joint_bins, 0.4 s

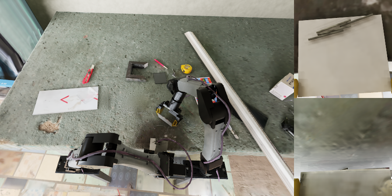R joints 22 119 80 -71 -28 56, 248 -124 31, -46 33 -82, -62 -78 3, 90. L joints -94 122 81 -49 -36 -87, 67 -79 14, 58 -4 -81, -12 -99 -3, 90. Camera -125 -12 835, 53 0 -84, 3 -100 2

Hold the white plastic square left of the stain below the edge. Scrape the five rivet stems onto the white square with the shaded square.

128 128 128 128 128 129 204 107 122 119 115 131 103 204
